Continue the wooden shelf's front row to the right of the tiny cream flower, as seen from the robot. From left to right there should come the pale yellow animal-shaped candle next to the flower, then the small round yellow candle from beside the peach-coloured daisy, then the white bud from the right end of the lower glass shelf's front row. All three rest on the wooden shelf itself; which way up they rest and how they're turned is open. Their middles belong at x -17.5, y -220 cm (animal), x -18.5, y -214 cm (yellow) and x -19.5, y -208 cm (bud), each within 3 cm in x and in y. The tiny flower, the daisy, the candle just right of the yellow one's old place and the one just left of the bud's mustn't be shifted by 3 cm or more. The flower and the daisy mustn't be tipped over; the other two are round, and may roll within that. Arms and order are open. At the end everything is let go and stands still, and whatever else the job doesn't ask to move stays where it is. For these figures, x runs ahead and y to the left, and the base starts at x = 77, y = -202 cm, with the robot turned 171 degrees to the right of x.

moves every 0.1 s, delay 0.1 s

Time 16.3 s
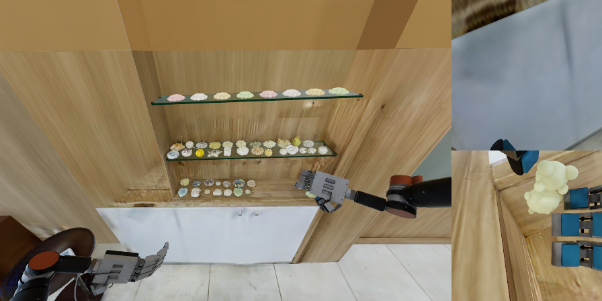C532 R600640379540572557548537420030e648554300 L389687335474537589596504526145e373639248 E500532

R451500502497504499500
R444500502497504499500
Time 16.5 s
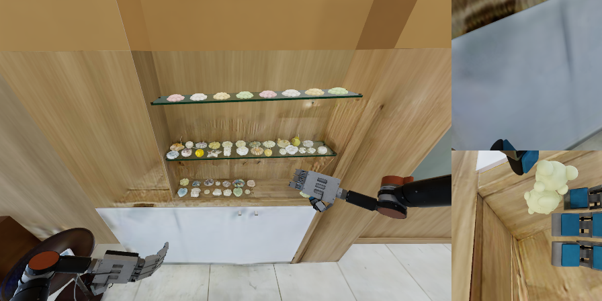C532 R592641380543572555545536418030e645553302 L390687335475537589597504526145e373639248 E500532

R441500502498504500500
R440501502498504500500
